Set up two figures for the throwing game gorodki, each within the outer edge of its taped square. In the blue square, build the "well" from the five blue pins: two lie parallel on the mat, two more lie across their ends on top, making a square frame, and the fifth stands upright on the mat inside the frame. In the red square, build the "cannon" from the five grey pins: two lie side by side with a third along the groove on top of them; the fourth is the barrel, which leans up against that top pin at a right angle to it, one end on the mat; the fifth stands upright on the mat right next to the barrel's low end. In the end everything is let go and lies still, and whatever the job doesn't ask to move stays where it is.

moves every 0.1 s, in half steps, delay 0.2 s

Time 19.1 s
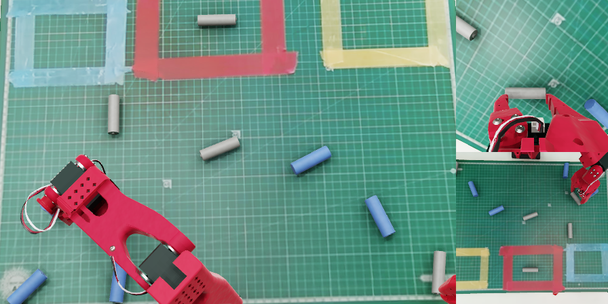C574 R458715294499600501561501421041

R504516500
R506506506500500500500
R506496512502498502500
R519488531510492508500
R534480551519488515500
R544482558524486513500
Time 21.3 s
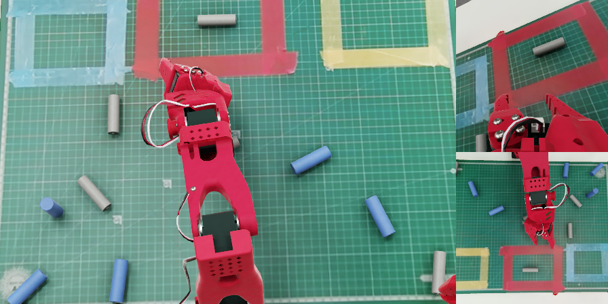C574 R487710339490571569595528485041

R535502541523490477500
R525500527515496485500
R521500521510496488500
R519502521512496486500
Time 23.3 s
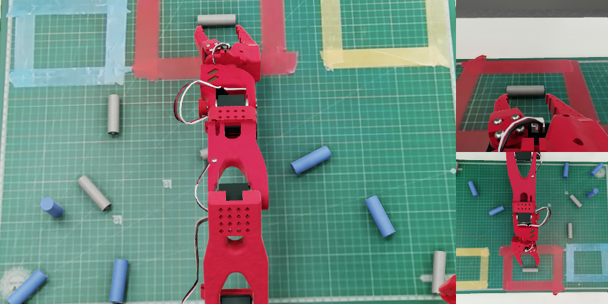C574 R496713352498553585600501502041

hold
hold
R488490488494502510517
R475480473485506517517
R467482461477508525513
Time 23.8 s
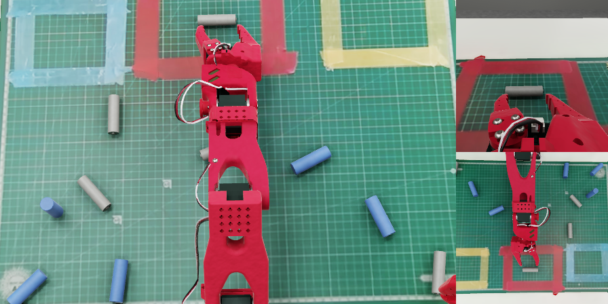C574 R497713351498554584600501502046

R462492455473510527500
R462496451473510527500
R464496451473512525500
R462498449471512525500
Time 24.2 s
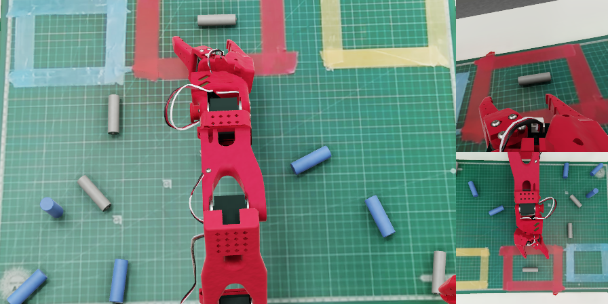C574 R492709343494566575598519491058

R460498449471512523500
R462500447469514521500
R462500447469514519500
R462502445467514517500
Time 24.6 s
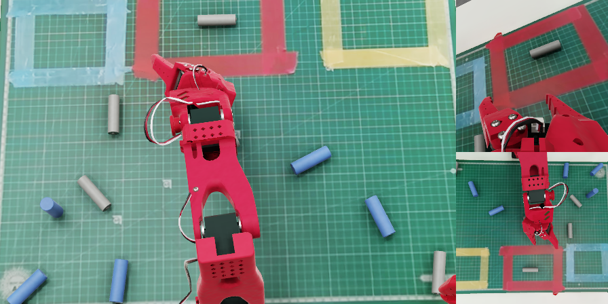C574 R485708334489578562592532476058

R460500445467516515500
R460498445468516513500
R458496446470516511500
R458498444470516509500
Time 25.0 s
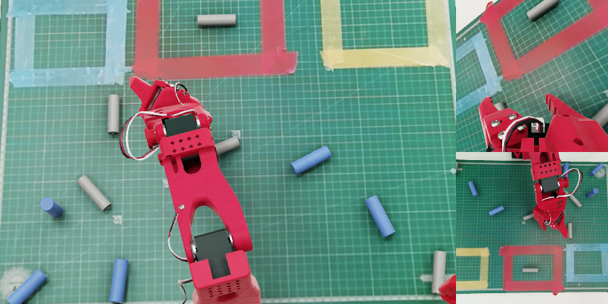C574 R478708323486589544584534458058

R458500440468516505500
R464502451474512501500
R469502463480508499500
R475504467482510497500
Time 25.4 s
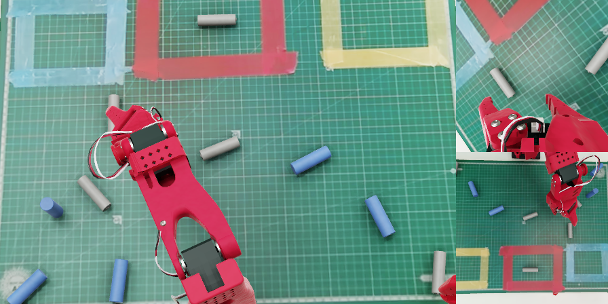C574 R470709312487596525577525442058

R477504467484508497500
R475508459480510493500
R472508457480510491500
R473506463484508491500
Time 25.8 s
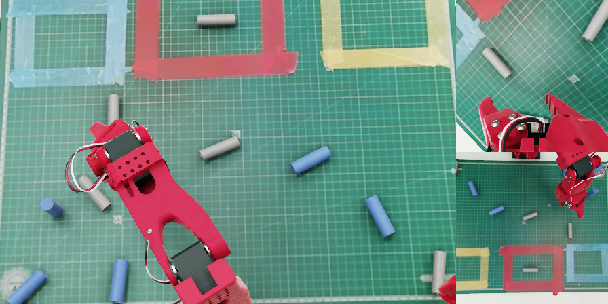C574 R466709305491599514573516433058

R479504471488506494500
R483506475492504494500
R487508482494504496500
R489510484494504496500
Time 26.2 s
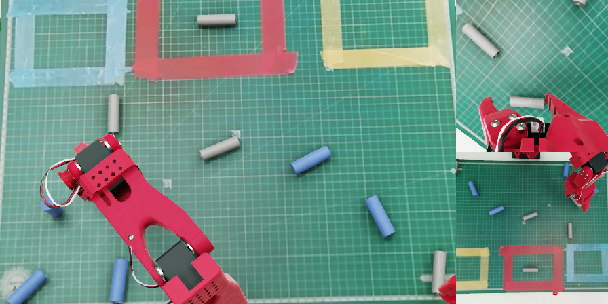C574 R462711299496600505570507429058

R489508486494502496500
R489506486496502496500
R491506486496502496500
R491506486496502496500
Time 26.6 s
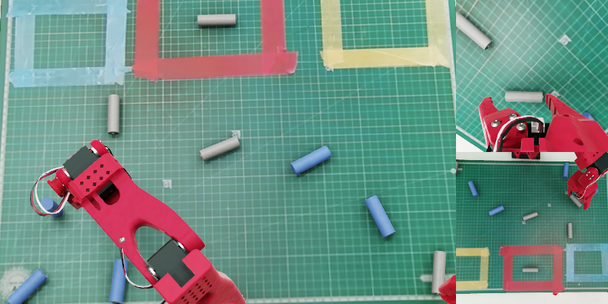C574 R460712297499600502569502427058

R494504490
R496500494
R496500496
R496500494
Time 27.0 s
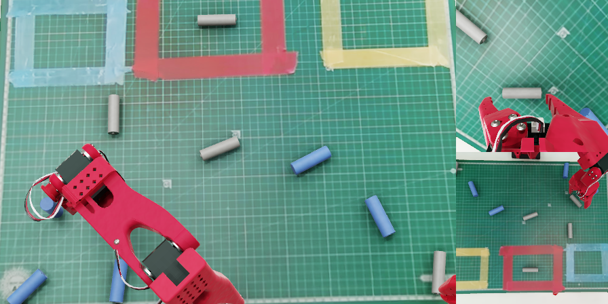C574 R460713296500600500568500427058

R496500494
R496500496
hold
hold
hold
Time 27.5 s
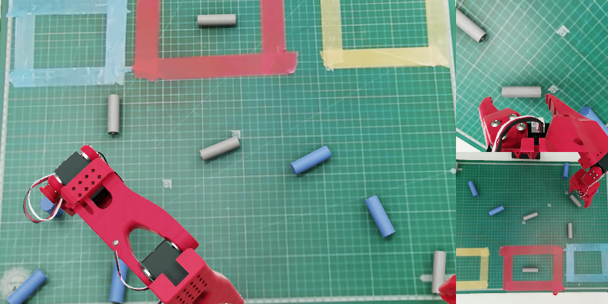C574 R459713295500600500568500427058

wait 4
R502510498
R502518498
R502524498
R504526496
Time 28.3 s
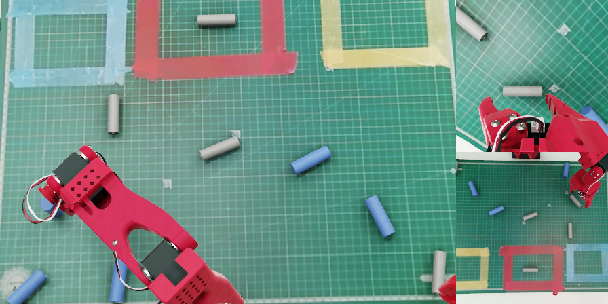C574 R459714296499600501568501427058

R504520496
R504514496
R500506500
R498502502
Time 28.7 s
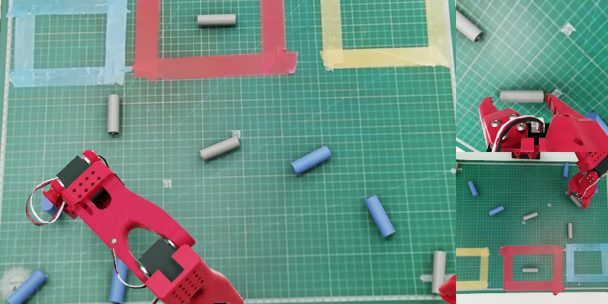C574 R459718296500600501568501427058

R500500502500500500482
R500498502500500500482
R500500502500500500487
R500500500500500500492
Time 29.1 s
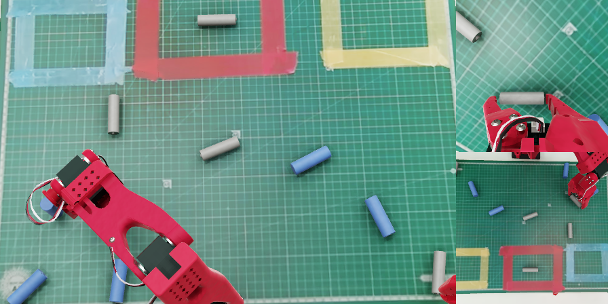C574 R459718296500600500568500427049

R500500500500500500492
R500500500500500500492
R500488502
R498474504502500502490
R498466504
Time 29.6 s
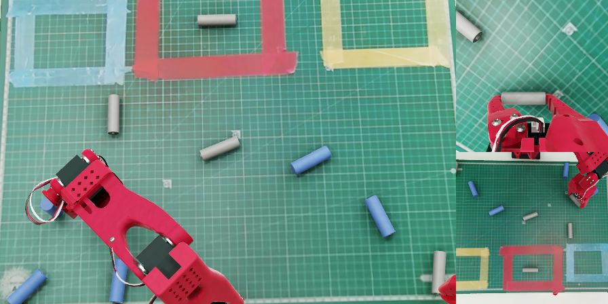C574 R459718295501600499568498427049

R498462502
R500476502
R498492502
hold
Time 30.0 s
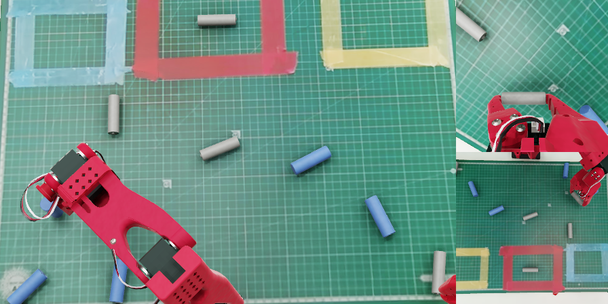C574 R459712296501600499568499427049

hold
R504490506502498502490
R508484510504496502490
R521480533512492510490
R536480553521488515490
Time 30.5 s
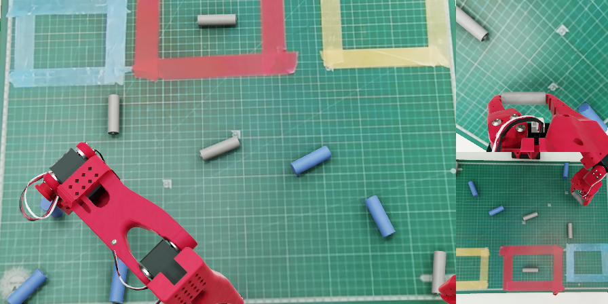C574 R459711296500600500569500427049

R544486560526488513490
R544494558528484509490
R529500535518492505490
R531502533518492501490
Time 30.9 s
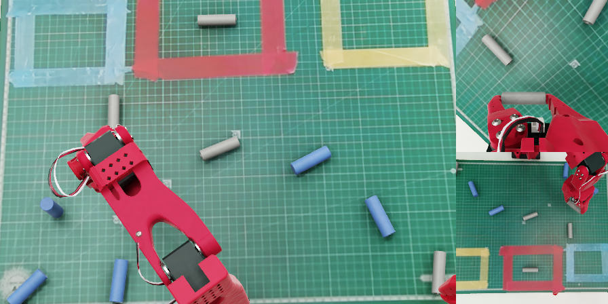C574 R466707308489598518575520437049

R538502547526484501490
R546506556528486497490
R542512550526484493490
R542510550528484491490
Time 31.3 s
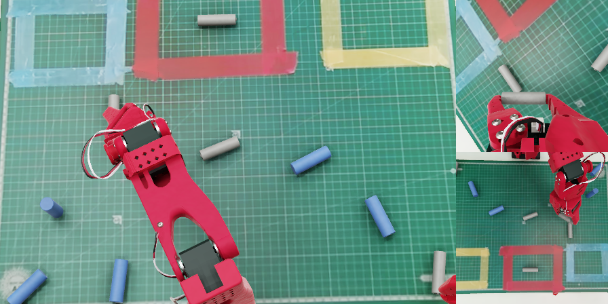C574 R472706317485593535580532450049

R540510547528484489490
R540506549528486487490
R538506551529486485490
R538504549529486483490
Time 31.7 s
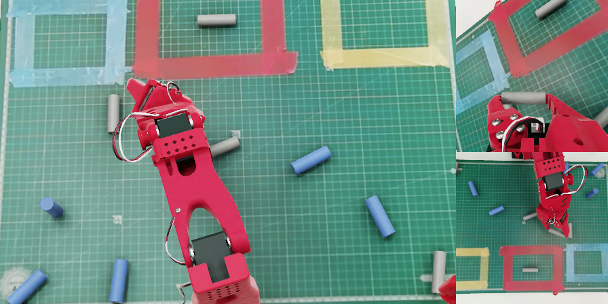C574 R479707328486584553588535468049

R538502549531486481490
R538506547529488479490
R536508545527488477490
R536508545527488477490
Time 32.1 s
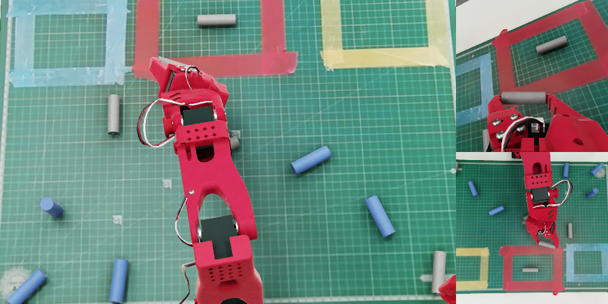C574 R486708337489573568595528485049

R536508543525490477490
R525504527515494485490
R521504521512496486490
R521506523514496487490
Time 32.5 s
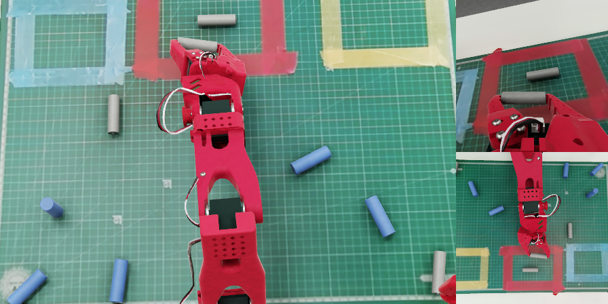C574 R491710345493563577599516495049

R523510521510498486490
R519504519510498488490
R515502515508498490490
R516504511506500492490
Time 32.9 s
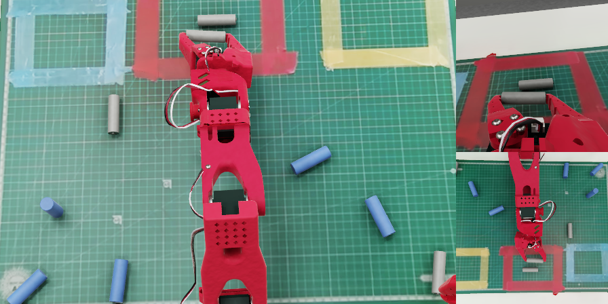C574 R493711349495557582600508500049

R514508510506500492490
R516510511506500492490
R516508509506500492490
R514504506504500494490
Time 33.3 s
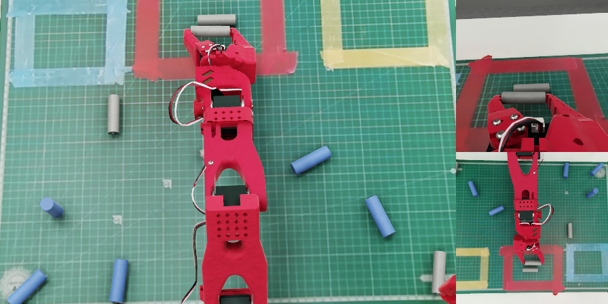C574 R495713351496554584600504502049

R510502504
R510500502
R510500502
R510500500
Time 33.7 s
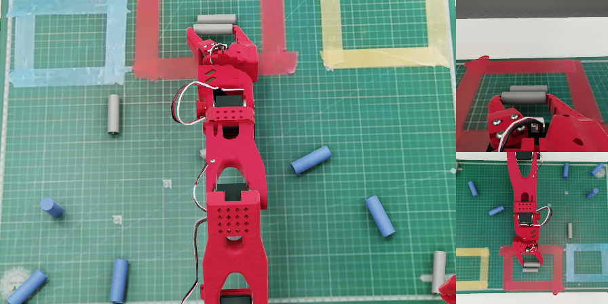C574 R495713352497553585600502502049

R508500500
R506502500
hold
hold
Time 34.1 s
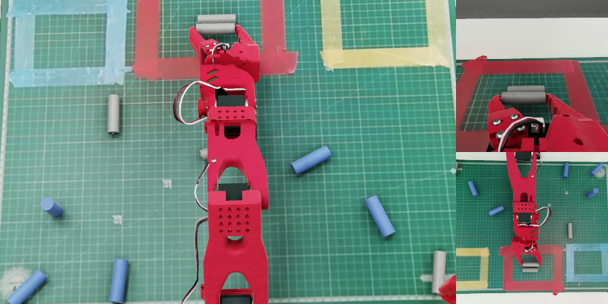C574 R496713352498553585600501502049

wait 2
R500506500
R500514502
R498516502
R496510504
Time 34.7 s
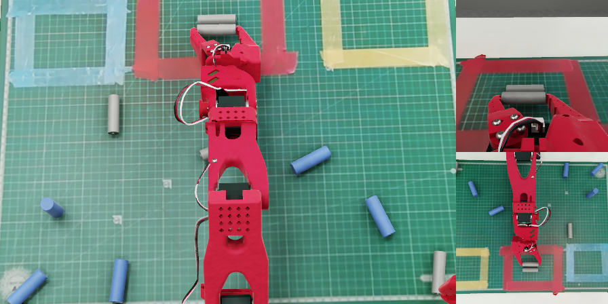C574 R496715352498553585600501502049

R498506504
R498506504
R498504504
hold
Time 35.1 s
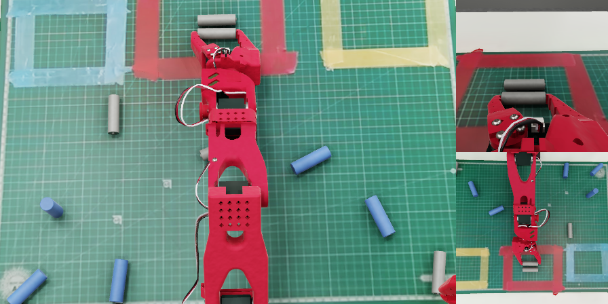C574 R496717352498553585600501502049

R498504500
R498506502498500502490
R498506502
R498502502
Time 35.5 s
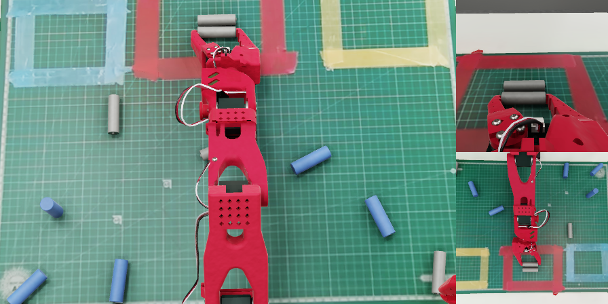C574 R496717353498552586600501502049

R498504500
R498502500
R498502500498500502514
R498500500
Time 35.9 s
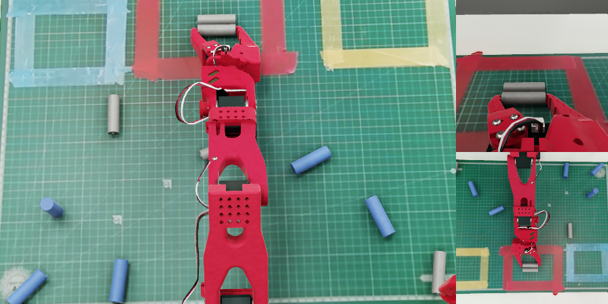C574 R496717354498552586600501502049

R498500500500500500508
R498496502
R498496502
R498498500
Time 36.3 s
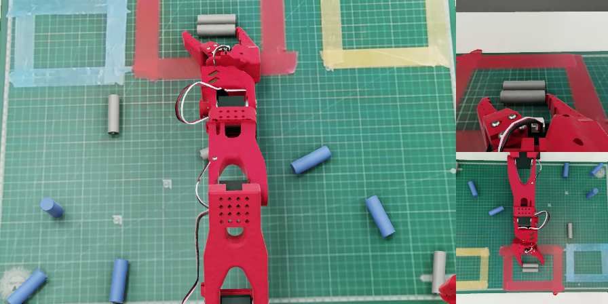C574 R496718353498553585600501502060

R498496502
R502498500
R508496500498502500500
R506476490
R507460480502502500500
R505464470494498496500
R505478464482496491500
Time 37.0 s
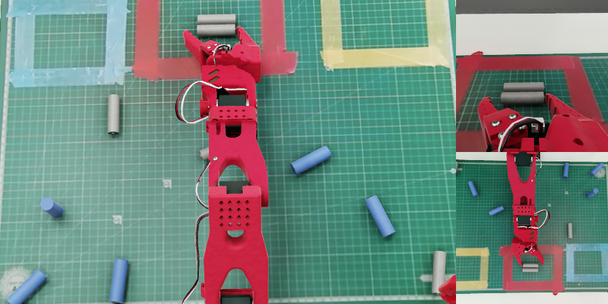C574 R497713352498552585600501502059

R504480452474492487500
R504486442470492487500
R504492438468490487500
R504496438468488487500
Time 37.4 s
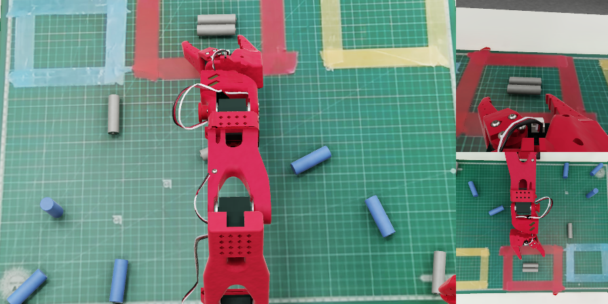C574 R497708343498565576600495506059

R504498438468488487500
R506500438468488489500
R506502438468488489500
R504506440470486491500
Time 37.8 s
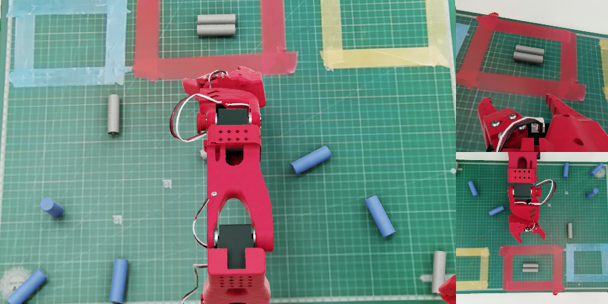C574 R497707331499580560598489517059

R503506462482492493500
R503508468484494495500
R503510464482492495500
R503510466484492495500
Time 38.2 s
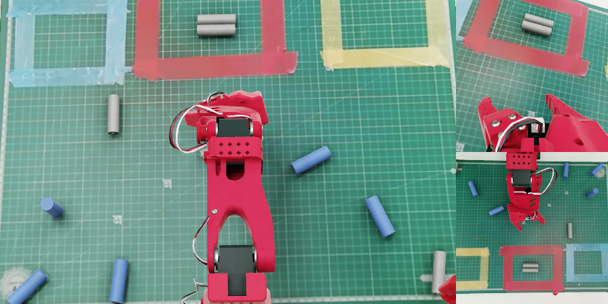C574 R498707322499588548596487526059

R503508472486494496500
R503506482490496498500
R502508486494498498500
R503512484492496498500
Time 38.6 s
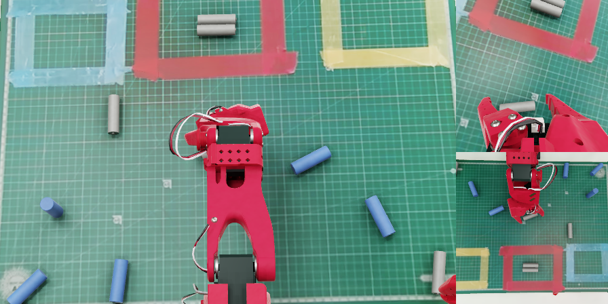C574 R498708317499592540594487531059

R503514484492496498500
R502514486494496498500
R502514486494496498500
R502508490
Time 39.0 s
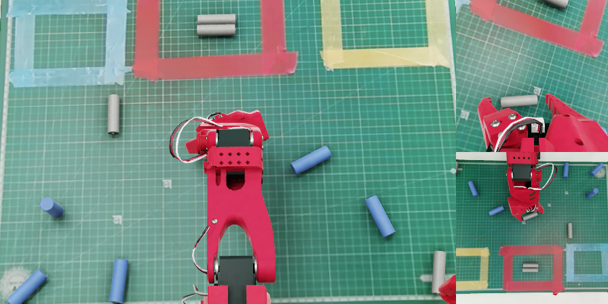C574 R498710315499593536593488534059

R502504494
R502502498
hold
R502502498
